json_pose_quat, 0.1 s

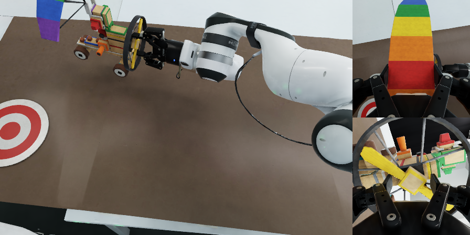R 629 212 190, 20 98 -1, 22 -3 98, 64. L 655 325 467, 50 -10 -86, -18 -98 1, 75. Camera -7 8 859, 49 6 -87, 10 -99 -1
{"right": {"position": [0.629, 0.212, 0.190], "rotation": [0.005, -0.150, -0.696, -0.702], "gripper": 0.064}, "left": {"position": [0.655, 0.325, 0.467], "rotation": [0.027, 0.961, -0.085, 0.261], "gripper": 0.075}}

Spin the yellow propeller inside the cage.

{"right": {"position": [0.623, 0.197, 0.189], "rotation": [0.030, -0.157, -0.688, -0.707]}, "left": {"position": [0.654, 0.325, 0.467], "rotation": [0.026, 0.961, -0.085, 0.261], "gripper": 0.034}}
